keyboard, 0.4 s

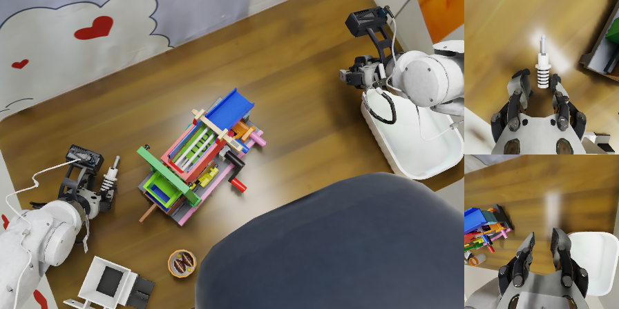R 244 850 361, -36 84 40, 91 22 36, 33. L -299 1002 143, 17 85 49, 95 0 -32, 38. Camera 1030, 0 98 21, 100 0 0

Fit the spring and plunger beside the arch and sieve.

L> r1 i12 l4
